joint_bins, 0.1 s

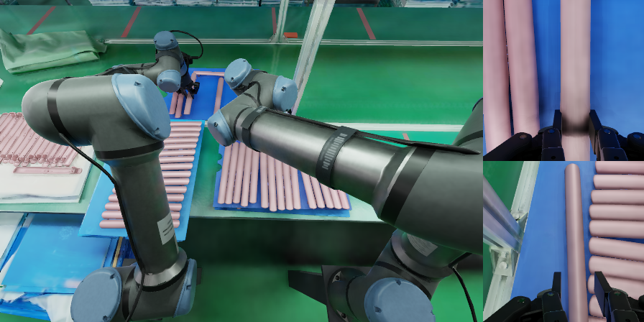R joints -44 -112 -94 -83 67 130, 538 -112 122, 8 -49 -87, -99 -16 0, 33. L joints -83 -135 -75 -50 89 6, 798 293 29, 19 0 -98, 0 -100 0, 26. Camera 77 9 733, 46 2 -89, 3 -100 -1

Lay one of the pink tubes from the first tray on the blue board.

126 126 122 137 126 125 97 128 127 128 129 128 128 0
